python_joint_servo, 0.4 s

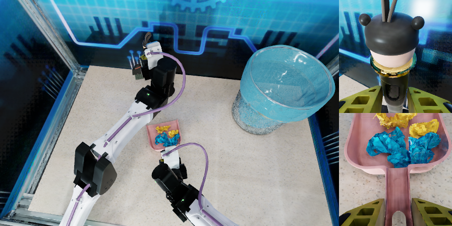R joints 53 112 57 8 25 24, 334 23 36, 70 25 -67, 32 -95 -1, 24. L joints -25 149 139 -2 -54 -10, 660 142 245, 87 48 -12, 49 -87 1, 23. Camera 174 -8 763, 45 7 -89, 13 -99 -1
right.servo_j([0.925, 1.952, 0.997, 0.139, 0.430, 0.421])
right.gripper.move(0.024)
left.servo_j([-0.440, 2.592, 2.426, -0.026, -0.944, -0.175])
left.gripper.move(0.023)

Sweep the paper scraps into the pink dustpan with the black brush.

right.servo_j([0.897, 1.912, 1.052, -0.023, 0.370, 0.470])
right.gripper.move(0.000)
left.servo_j([-0.440, 2.645, 2.449, 0.069, -0.893, -0.141])
left.gripper.move(0.000)
